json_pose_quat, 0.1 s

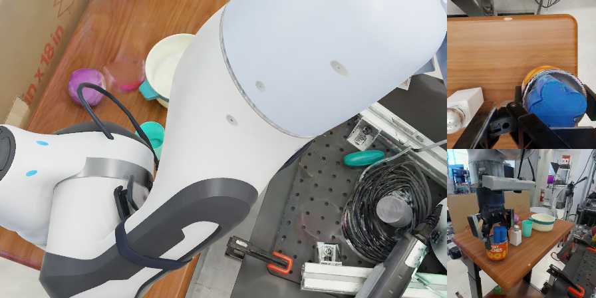R 492 242 53, -23 2 -97, -3 100 3, 64. Camera 304 309 870, 13 -32 -94, -93 -37 0
{"arm": {"position": [0.492, 0.242, 0.053], "rotation": [0.115, 0.017, -0.993, -0.013], "gripper": 0.064}}

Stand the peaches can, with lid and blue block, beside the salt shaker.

{"arm": {"position": [0.499, 0.235, 0.038], "rotation": [0.104, 0.006, -0.995, -0.002], "gripper": 0.024}}
